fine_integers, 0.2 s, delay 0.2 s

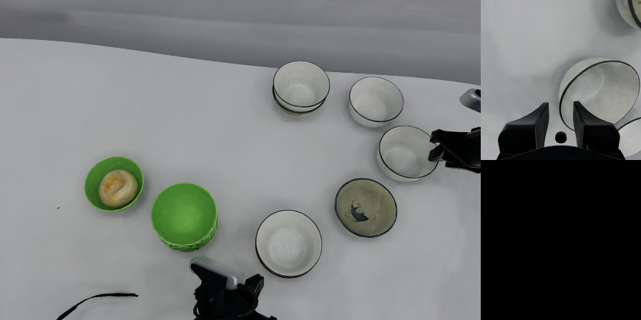R 511 -360 75, 20 19 -96, 19 95 23, 27. L 245 -30 49, 65 -49 -58, 29 87 -40, 0. Camera 163 -7 751, 40 4 -91, 11 -99 0
51136,-35954,7543,3109,29231,3218,2743,24531,-3012,4931,1390,22595,-6396,0

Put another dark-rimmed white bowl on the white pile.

50915,-36161,5217,2949,29460,2976,2427,24525,-3014,4914,1397,22598,-6395,0
